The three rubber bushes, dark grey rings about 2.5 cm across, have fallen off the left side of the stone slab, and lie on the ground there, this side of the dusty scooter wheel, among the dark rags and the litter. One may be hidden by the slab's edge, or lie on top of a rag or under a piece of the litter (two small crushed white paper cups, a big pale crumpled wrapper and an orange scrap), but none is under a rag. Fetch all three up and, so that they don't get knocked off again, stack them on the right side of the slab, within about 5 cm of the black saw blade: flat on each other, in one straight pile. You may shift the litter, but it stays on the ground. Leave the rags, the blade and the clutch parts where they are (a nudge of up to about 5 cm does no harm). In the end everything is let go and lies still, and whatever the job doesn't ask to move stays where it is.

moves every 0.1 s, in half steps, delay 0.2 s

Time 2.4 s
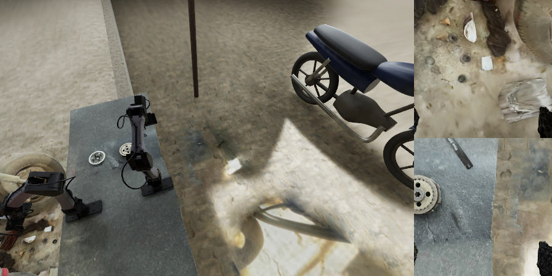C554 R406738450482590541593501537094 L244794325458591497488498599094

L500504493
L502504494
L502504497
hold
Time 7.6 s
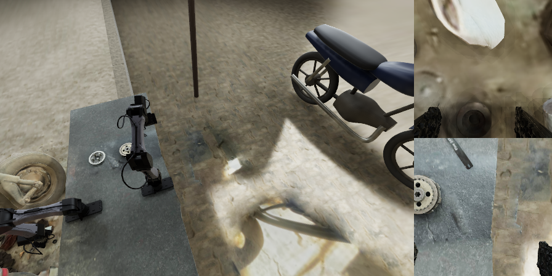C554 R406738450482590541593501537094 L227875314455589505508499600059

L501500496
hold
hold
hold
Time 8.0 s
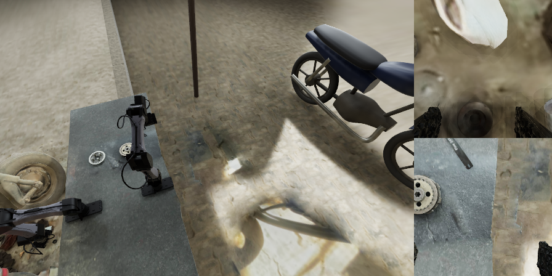C554 R406738450482590541593501537094 L227875314455589504507499600059

hold
hold
L500498500502500501461
L500498500502500501461
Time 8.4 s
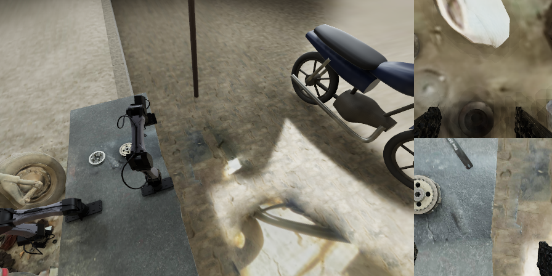C554 R406738450482590541593501537094 L227875314455589504507499600059

L499498502500502500482
L499500502500502500495
L500500500500502500495
L500500500500500500495
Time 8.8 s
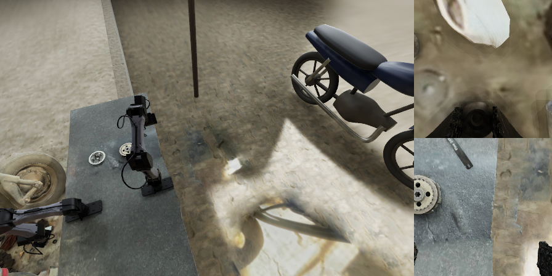C554 R406738450482590541593501537094 L227875314455589504507499600025

L500480500500502500505
L500460500
L506418499
L506378499
L503340499
L509326501
L531334528502508497500
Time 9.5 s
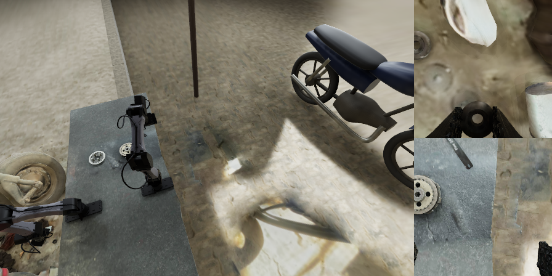C554 R406738450482590541593501537094 L227856314452588503507501600025

L552348555504514491500
L570368589506522485500
L578382613507530483500
L584394629507534483500
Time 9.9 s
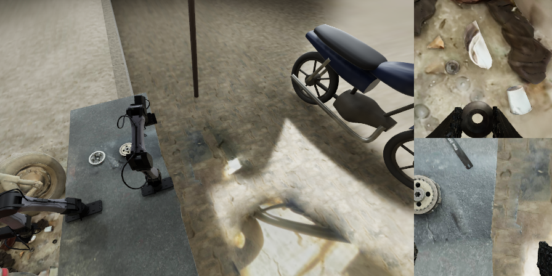C554 R406738450482590541593501537094 L229831317449586502510503599025

L590402631505536482500
L595410632505536482500
L596412630503534481500
L603420625505532479500
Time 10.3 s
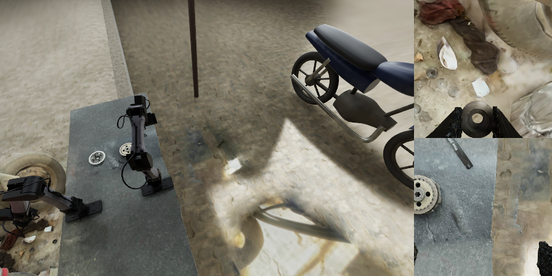C554 R406738450482590541593501537094 L235810337449585513530504595025

L606424622503530478500
L606422618499530480500
L600416616498532484500
L604424611496534488500
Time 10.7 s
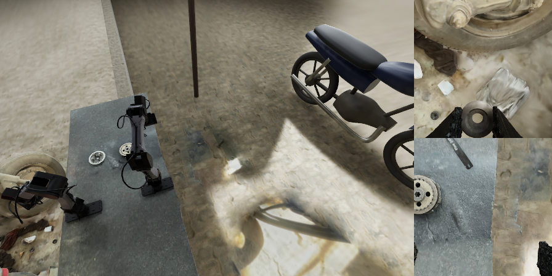C554 R406738450482590541593501537094 L249794364457586527555501584025

L609434607496534488500
L618452604493536488500
L619462602494536491500
L619470600494536494500
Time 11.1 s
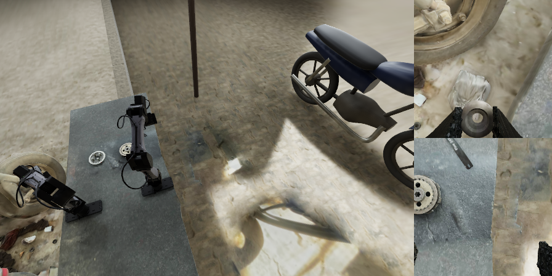C554 R406738450482590541593501537094 L263784384467587536573500568025

L615474597495534497500
L611478599497532498500
L608484602496532499500
L608488602497530501500
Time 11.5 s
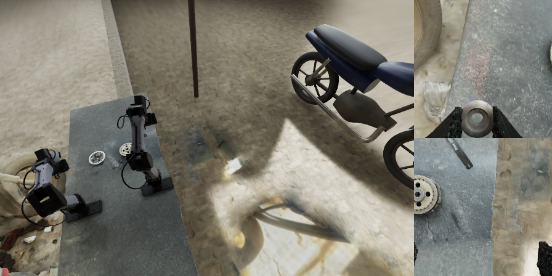C554 R406738450482590541593501537094 L284781404480589542590499544025

L604486607501528503500
L605484612503528502500
L604482621508530503500
L605480627509530504500
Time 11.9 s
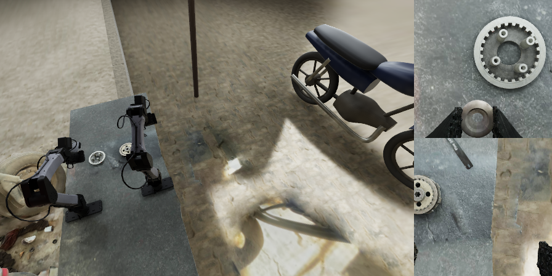C554 R406738450482590541593501537094 L307782423493591541598499519025

L607480628511532502500
L610482627509532501500
L612484627509534501500
L616492624507536500500
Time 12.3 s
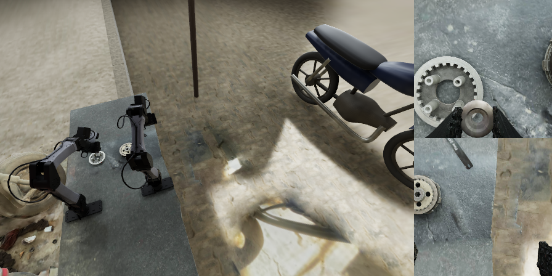C554 R406738450482590541593501537094 L326782443501590543600499499025

L620502619504538501500
L621520611503536499500
L618538601500534500500
L604552578496528499500
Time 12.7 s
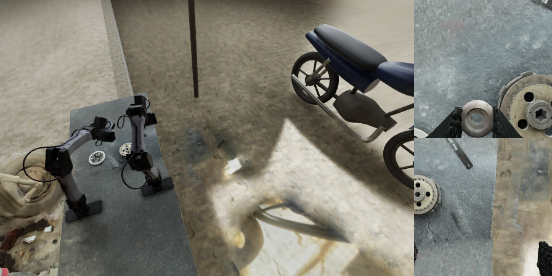C554 R406738450482590541593501537094 L342783463507588546599501484025

L592560564494524501500
L565550539493518500500
L548538525493514500500
L527520506494510498500
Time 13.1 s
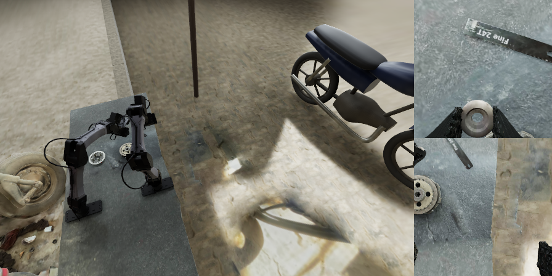C554 R406738450482590541593501537094 L357792477511588546596501473025

L517506497494506498500
L512504489494506498500
L512502489494506498500
L512504489494506498500
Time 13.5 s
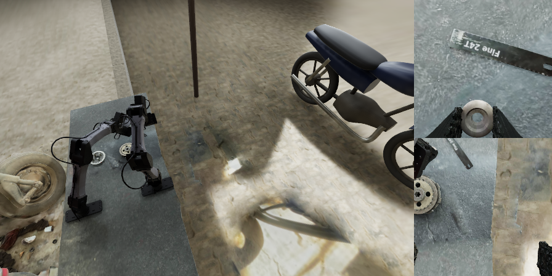C554 R406738450482590541593501537094 L359794479512588545596502472025

L512504489494506498500
L511504491496506499500
L509506494
L505506496
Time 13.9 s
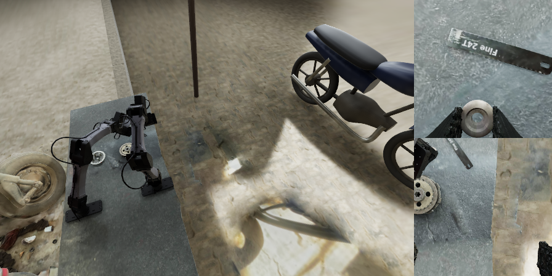C554 R406738450482590541593501537094 L360794479513589544596501471025

L501504498
hold
hold
hold
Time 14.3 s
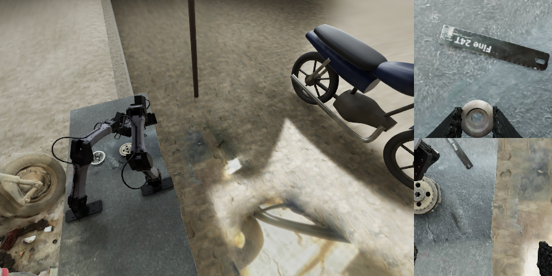C554 R406738450482590541593501537094 L361794478513589543595500469025

L502506508
L505514518
L509528530
L511540537
L508542527
L506540516
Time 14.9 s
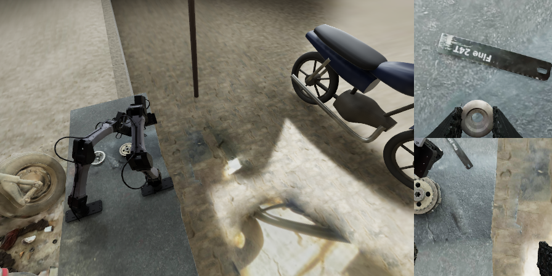C554 R406738450482590541593501537094 L362798483514589543595500469025

L503530507
L502520508
L503516509
L503518509
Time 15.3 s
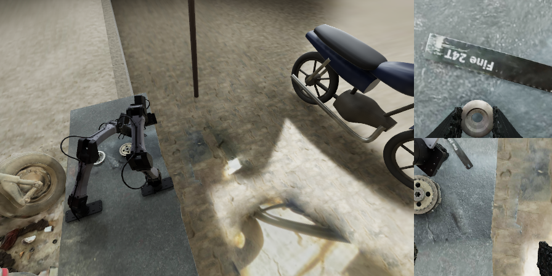C554 R406738450482590541593501537094 L363804483513590541595500469025

L503518509
L503520507
L502520504
L501518503
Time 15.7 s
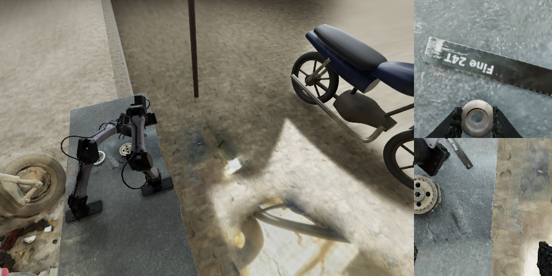C554 R406738450482590541593501537094 L363804484513590542595500469025

L501516503
L501516503
L501514503
L501508503
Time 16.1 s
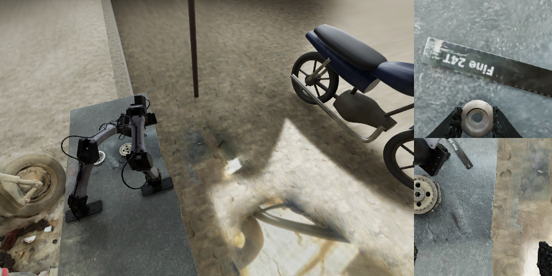C554 R406738450482590541593501537094 L363805484513590542595500469025

hold
hold
hold
hold
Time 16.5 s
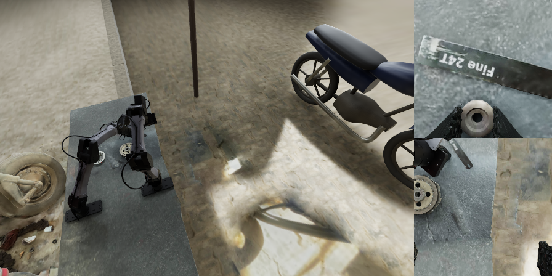C554 R406738450482590541593501537094 L363806485514589543595500469025

hold
L498498499500500500519
L498500499500500500519
L498498499500500500512
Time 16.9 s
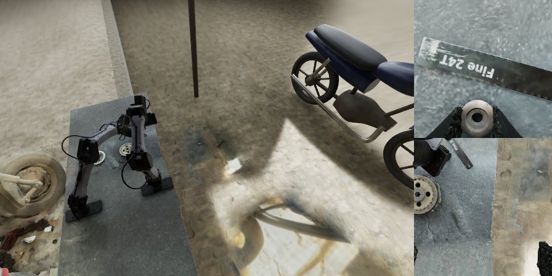C554 R406738450482590541593501537094 L363807485514589543595500469032

L499496502
L499494502
L499494502
L499476502
L498456499
L481426478500498500500
L464396457500496500500
L435370425503492499509
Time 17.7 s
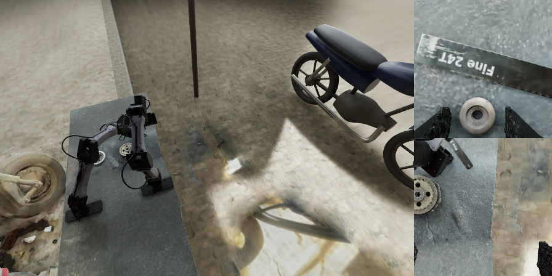C554 R406738450482590541593501537094 L363807484513590542595500469044

L416346402506490499509
L393354394508482498508
L380376395508476498500
L373420388506470499500
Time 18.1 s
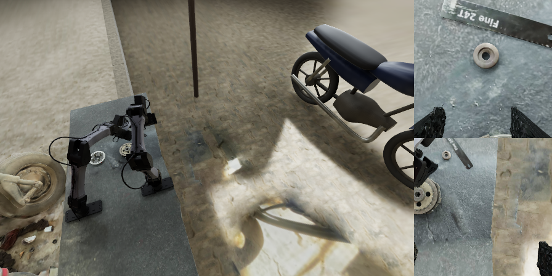C554 R406738450482590541593501537094 L354792469512590541596500472054

L373446388504466498500
L372460389506462499500
L372460397510460500500
L371458398512458501500
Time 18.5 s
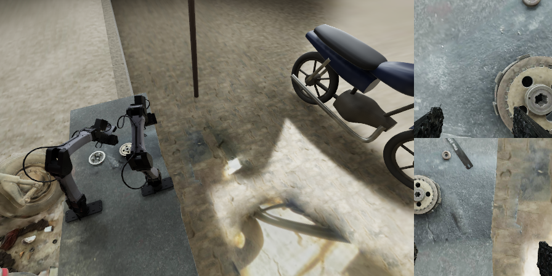C554 R406738450482590541593501537094 L334785448506592540599499486056

L368460399513456502500
L368466396512456503500
L368472392509456504500
L370478388507458504500
